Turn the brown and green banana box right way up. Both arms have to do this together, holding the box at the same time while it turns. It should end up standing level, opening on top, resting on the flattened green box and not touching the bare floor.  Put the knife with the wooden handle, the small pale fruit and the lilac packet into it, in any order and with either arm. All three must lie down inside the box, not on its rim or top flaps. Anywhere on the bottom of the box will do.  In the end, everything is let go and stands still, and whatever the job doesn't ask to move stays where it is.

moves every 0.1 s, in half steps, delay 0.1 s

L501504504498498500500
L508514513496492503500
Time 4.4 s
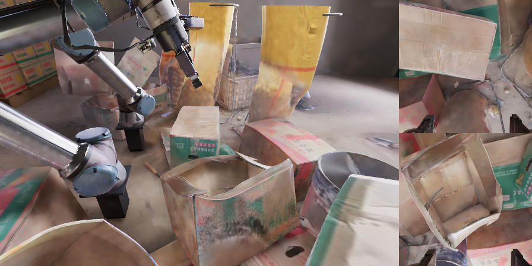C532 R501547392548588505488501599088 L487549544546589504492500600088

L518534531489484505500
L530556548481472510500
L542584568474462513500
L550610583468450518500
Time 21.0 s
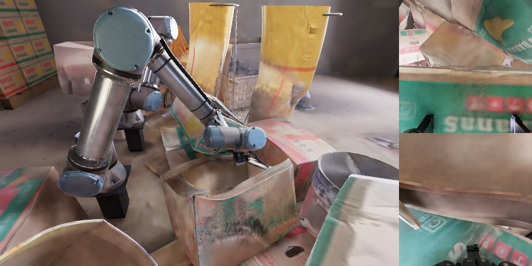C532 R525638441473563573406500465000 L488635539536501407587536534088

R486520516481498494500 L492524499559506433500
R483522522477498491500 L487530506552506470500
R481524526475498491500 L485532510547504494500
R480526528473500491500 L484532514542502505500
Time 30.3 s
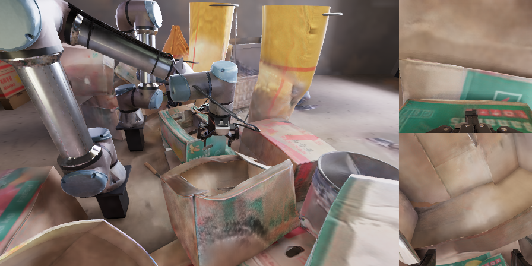C532 R518613405499598520400499499088 L456666576516593468589500545000

L465574623538496519500
L461580636544494522500
L456582644548492522500
L451580647552490523500
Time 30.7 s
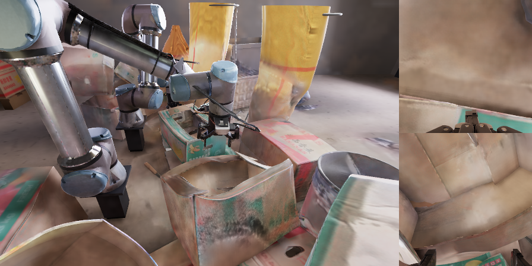C532 R518613405499598520400499499088 L452675591509598484589500546000

L447576647554488523500
L446570640554486523500
L445562630552486521500
L445554618550484520500
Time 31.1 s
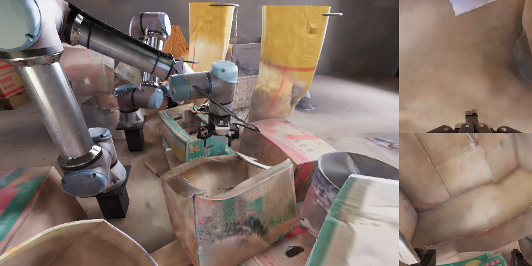C532 R518613405499598520400499499088 L445685608499600506586498550000

L447546604548484518500
L451536589544486516500
L455528571539486513500
L463520554531488510500
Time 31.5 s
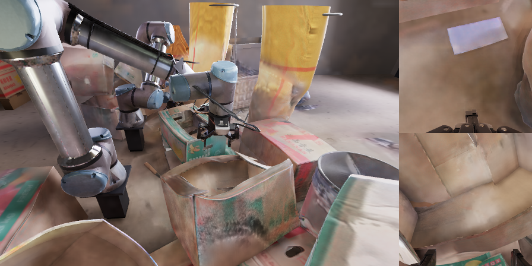C532 R518613405499598520400499499088 L439690620491597525584494555000

L473514537523492507500
L483508524514494504500
L490504515508496503500
L495502509
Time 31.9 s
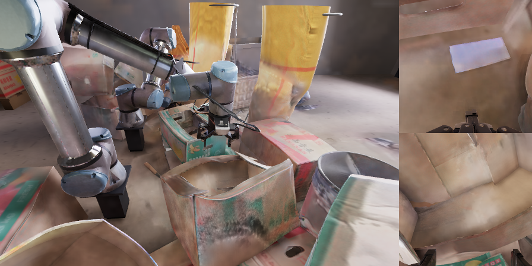C532 R518613405499598520400499499088 L436692624488594533582491557000

L497500506
hold
hold
hold
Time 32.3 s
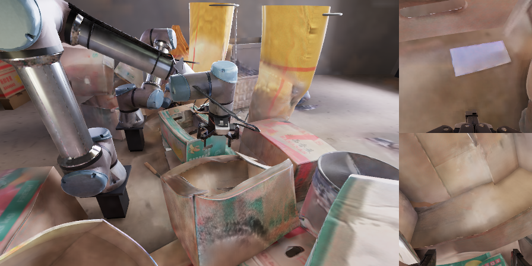C532 R518613405499598520400499499088 L436692625487593533581491557000

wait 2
L492504513503504506500
L476512547511512522500
L453520589523522543500
L434526623532528564500
L423526634537530579500
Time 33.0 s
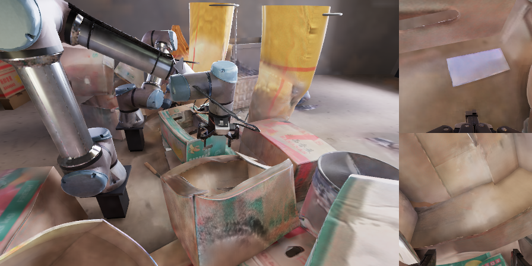C532 R518613405499598520400499499088 L432693632479589540585497552000

L425522620534526581500
L439514589528520568500
L457508555518512549500
L474504531510506530500
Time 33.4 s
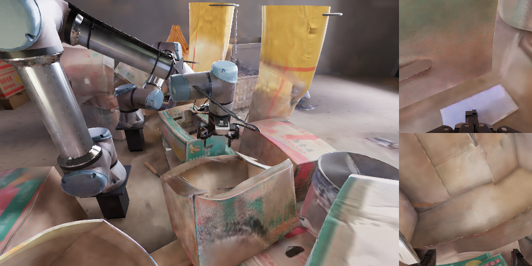C532 R518613405499598520400499499088 L424696646458573555588518544000

L486502514506504517500
L493502507503502508500
hold
hold
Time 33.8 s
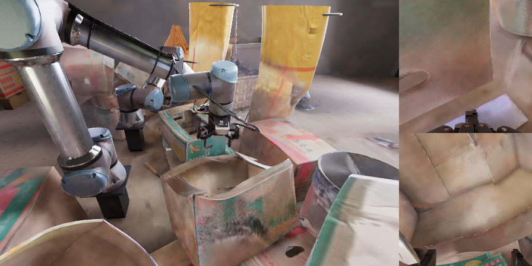C532 R518613405499598520400499499088 L422696648454568557587522543000

hold
hold
hold
L500502498
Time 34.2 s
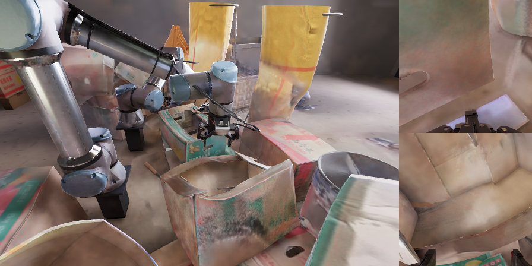C532 R518613405499598520400499499088 L422696648454568557587523543000

L500504498
L500504498
L500506500
L502506500
L502506500
L502506500
L500504500
L500504500
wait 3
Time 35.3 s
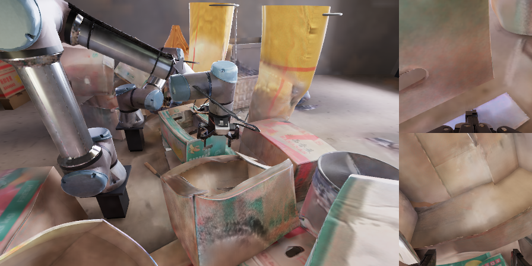C532 R518613405499598520400499499088 L422697648454568557587523543000

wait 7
L500498500
L500494500
L494494501500496502500
L488494502501494504500
L481494506503490508500
L477496507505488511500
L477498507504488513500
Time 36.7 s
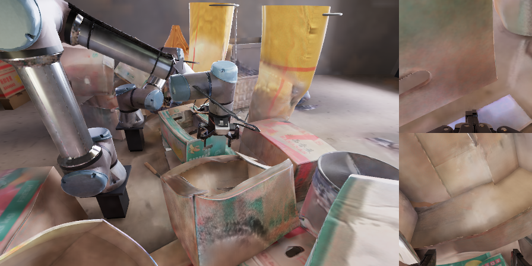C532 R518613405499598520400499499088 L421696648451566557586524545000

L475500507504486513500
L475500507504486513500
L475500507504486513500
L477500507503490510500
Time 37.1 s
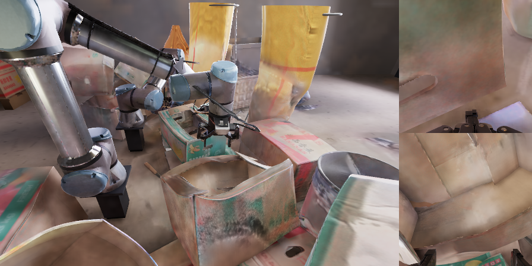C532 R518613405499598520400499499088 L418696649444562555582528551000

L481502508501492506500
L485504508
L489506507
L491508505
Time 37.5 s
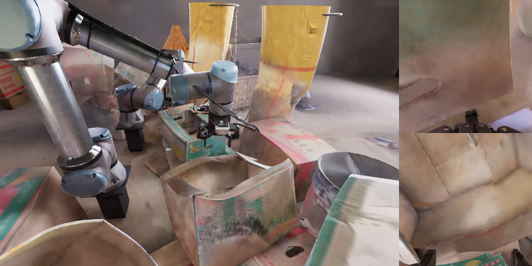C532 R518613405499598520400499499088 L416696650441561554579530553000

L494508503
L496508503
L498506502
L498506498
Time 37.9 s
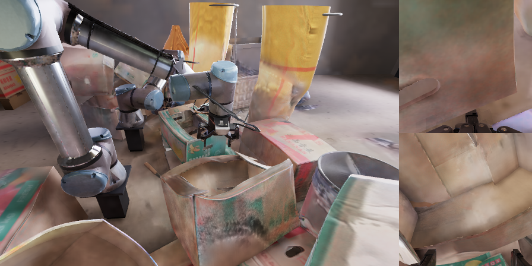C532 R518613405499598520400499499088 L415697650441560553579530554000

L500506496
L503504492
L505504489
L508504485
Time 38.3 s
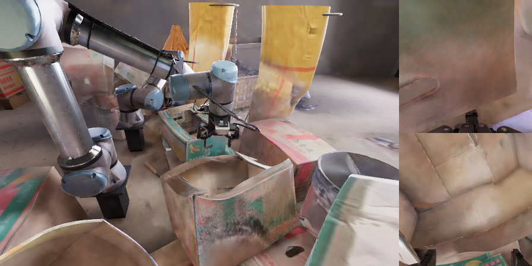C532 R518613405499598520400499499088 L415697650441560554579530554000

L508504481498502498500
L508504483
L508504483497502496500
L508504483497502496500
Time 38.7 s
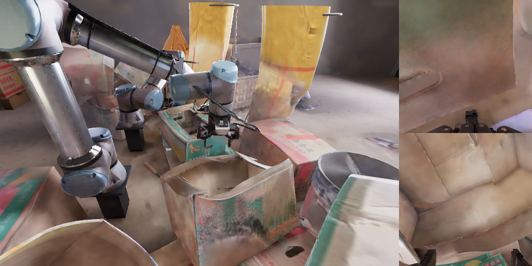C532 R518613405499598520400499499088 L416697649441560554579529553000

L510504483495502495500
L510504483495502495500
L510504485495502495500
L508504487495502495500
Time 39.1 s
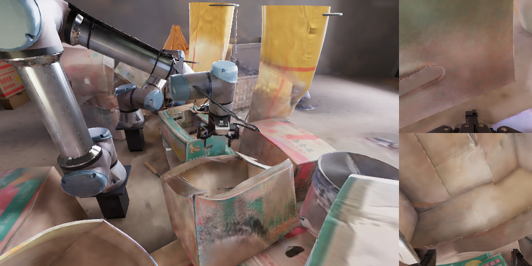C532 R518613405499598520400499499088 L417698647443562553580529553000

L508504487495502495500
L507504489495502495500
L507502489495502495500
L505502489497500496500
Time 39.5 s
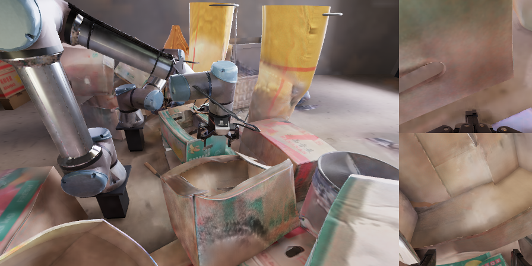C532 R518613405499598520400499499088 L417698646444564553581528552000

L505502491
L505502491497500496500
L505502491497502496500
L505502491495502495500
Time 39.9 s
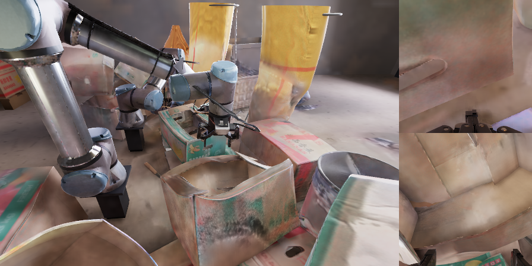C532 R518613405499598520400499499088 L418698645445565552581527551000

L505502491495502493500
L505502491495502493500
L505502491495502495500
L505502491497500496500
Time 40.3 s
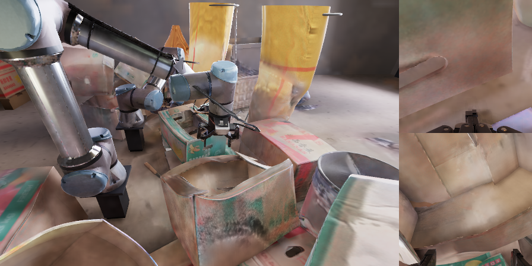C532 R518613405499598520400499499088 L419698644447567552582526550000

L503502492
L503502494
hold
hold
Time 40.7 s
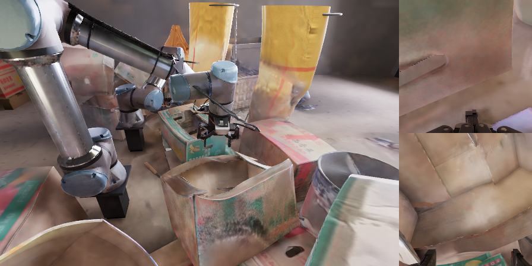C532 R518613405499598520400499499088 L419698643448568551583526550000

hold
L505502505498506498500
L510502513498510498500
L516502520498516498500
L517502524498518498500
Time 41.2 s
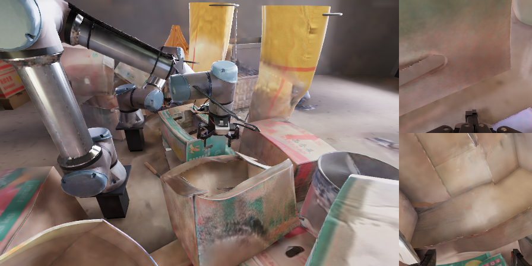C532 R518613405499598520400499499088 L420698644449569552584526548000

L519500527500518498500
L519500529500518498500
L519500529500518498500
L521500529500520498500
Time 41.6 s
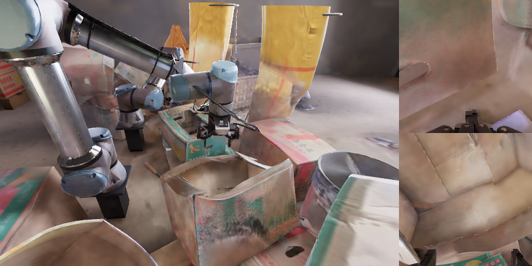C532 R518613405499598520400499499088 L422698647454569556588525541000

L516500520503514494500
L513500512505508493500
L512498503508500487514
L511498495508494483507
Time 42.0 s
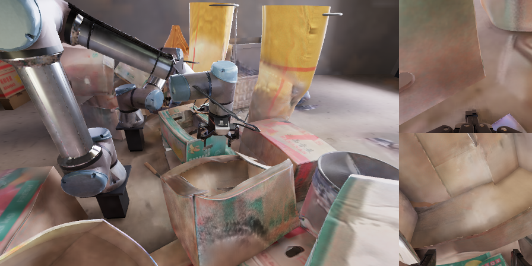C532 R518613405499598520400499499088 L424698649459570559590523536000

L511500489511490475517
L512500483514486471517
L517502480508490471519
L517502476503494474524
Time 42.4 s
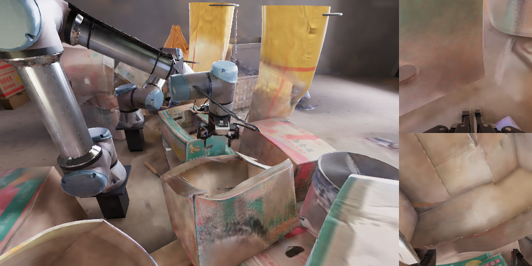C532 R518613405499598520400499499088 L425698648463570561590512541016

L522504470499500478524
L527504465494504481522
L524502471494506485510
L524502467492508487508
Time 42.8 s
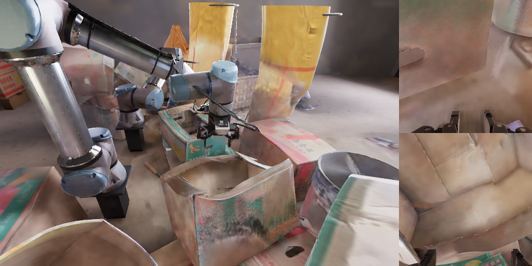C532 R518613405499598520400499499088 L428699645470574560591504541040

L523500465491508489500
L520500466493508491500
L519500462489508491500
L519500460487508490500
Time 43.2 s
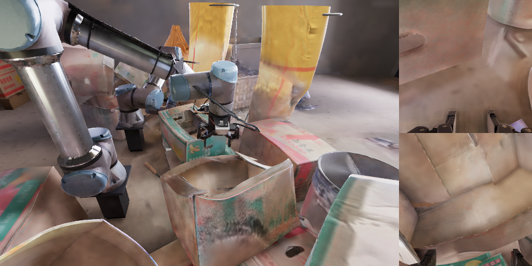C532 R518613405499598520400499499088 L431699640475577558593501538040

L519500462485508490500
L519500460481506490500
L519500458479506487500
L517500460479504487500
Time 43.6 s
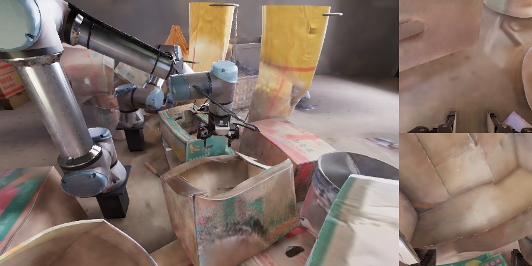C532 R518613405499598520400499499088 L433699636480582554594500535040

L517500458477504487500
L517500458475504487500
L517498460475502489500
L517498458475502489500
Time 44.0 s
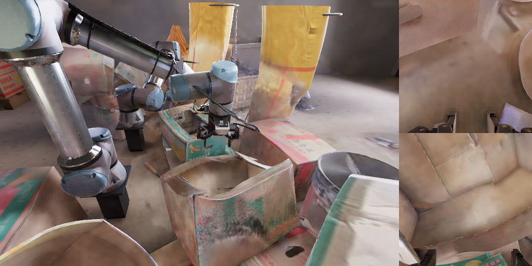C532 R518613405499598520400499499088 L435699631485588546594498533040

L518500456475500489500
L517500460477500489500
L517500458477498489500
L517500458475498491500
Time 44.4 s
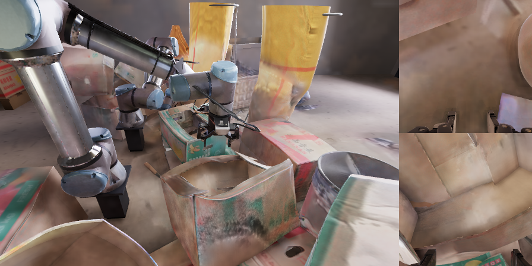C532 R518613405499598520400499499088 L437699626489592537594497533040

L517500460477496491500
L517500458477496491500
L518500456477496491500
L517500460477496493500
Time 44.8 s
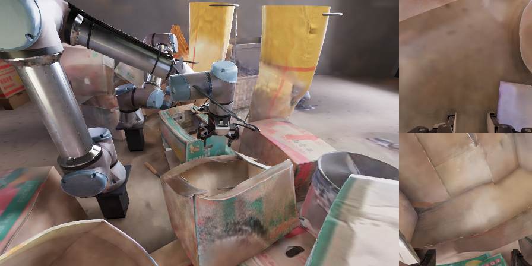C532 R518613405499598520400499499088 L439700621493596528594497534040

L515498464481496494500
L512498469483496494500
L508488481488498497500
L503476490492498497500
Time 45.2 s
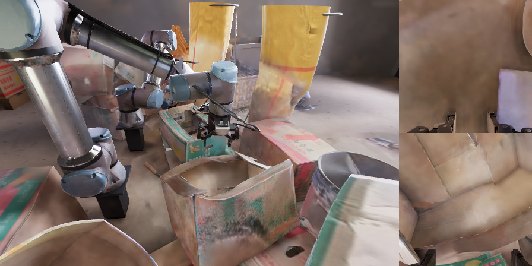C532 R518613405499598520400499499088 L441700617495598520593498536040

L503474490492506497508
L506476487493514495508
L508480483491520495508
L508484483491520495507
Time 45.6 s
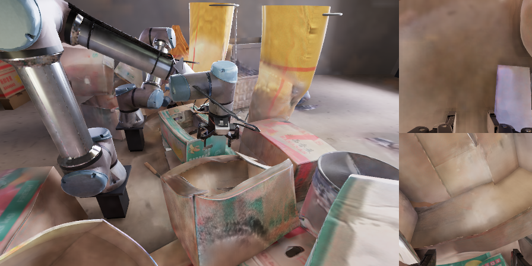C532 R518613405499598520400499499088 L441697615497599517594498533048

L508488483491520495509
L508490483491520495509
L508492483491518495509
L508494483493518495509
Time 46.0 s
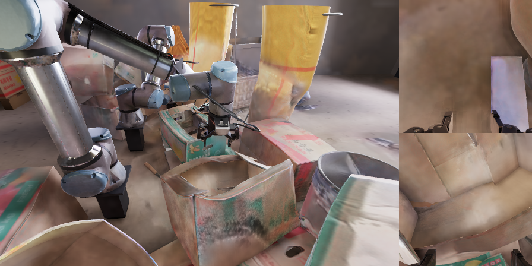C532 R518613405499598520400499499088 L443696613500599513597497525056

L508496483492516497500
L508496485492516497500
L506496487494514497500
L505496489494512497509
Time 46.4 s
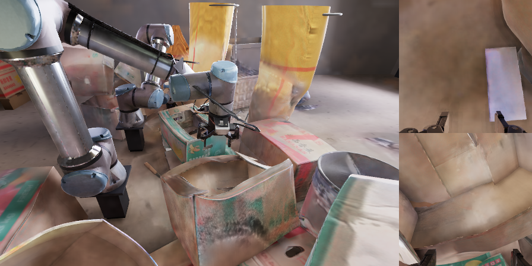C532 R518613405499598520400499499088 L443695611502600510598496518057

L503496490494510497509
L503496490496510498509
L503496490496510498509
L503496490496508498500
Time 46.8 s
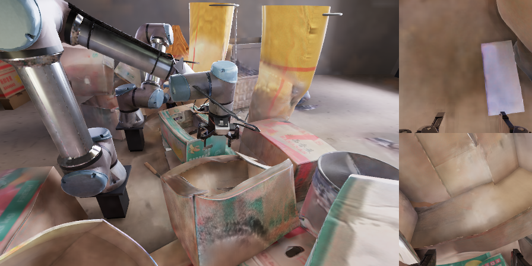C532 R518613405499598520400499499088 L444695610503600508599496514066

L505496493496508498500
L505496493496508498500
L505498493496508498500
L503498492496508498500
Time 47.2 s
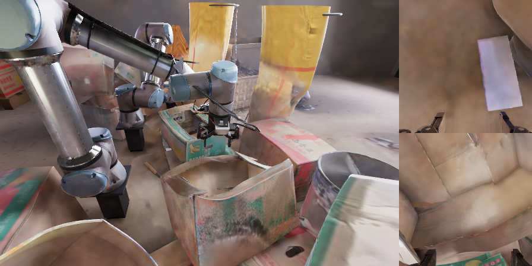C532 R518613405499598520400499499088 L444695609505600506599495510066

L503498492496508498500
L503496492496508498500
L503496492496508498500
L503496492496508498500
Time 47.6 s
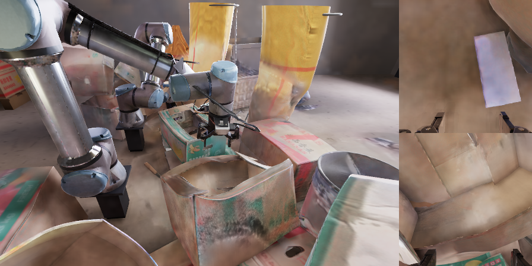C532 R518613405499598520400499499088 L445695608506600504600494507066

L503496494500550500500
L502498496504590502500
L500498498508632503500
L500498498509662505500
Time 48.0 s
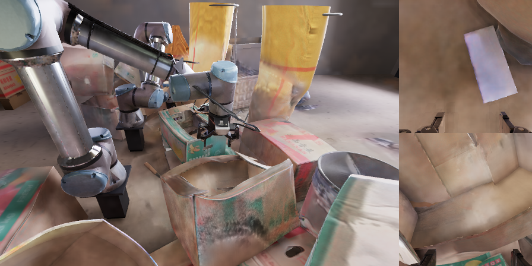C532 R518613405499598520400499499088 L445695607506600503598494483066

L500498498509678505500
L500498498511688505500
L500498500510646503500
L500498500506606503500
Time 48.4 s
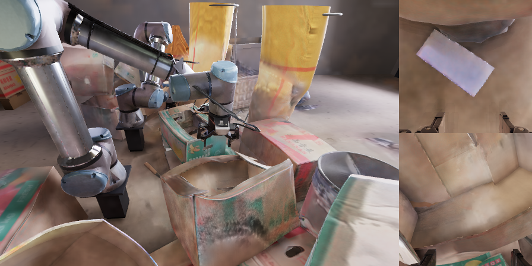C532 R518613405499598520400499499088 L445695607506600503565498424066

L500498502504566500500
L500498500502536500500
L500498502502518500500
L500498502500508500500
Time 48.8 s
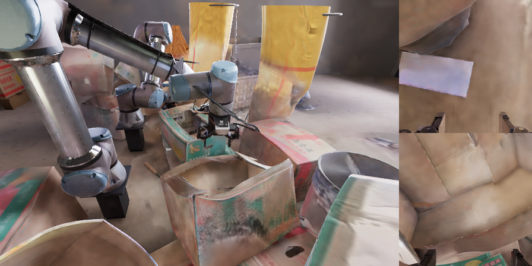C532 R518613405499598520400499499088 L445695607506600503542500409066

hold
hold
hold
hold
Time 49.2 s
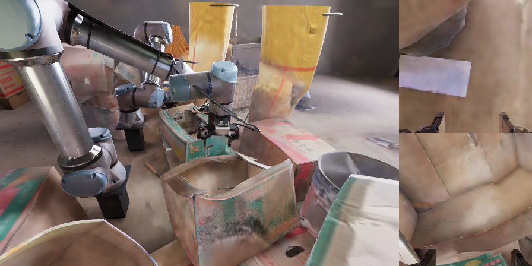C532 R518613405499598520400499499088 L445695607506600502540500408066

hold
hold
hold
L500500498498454500500
L500500498494410497500
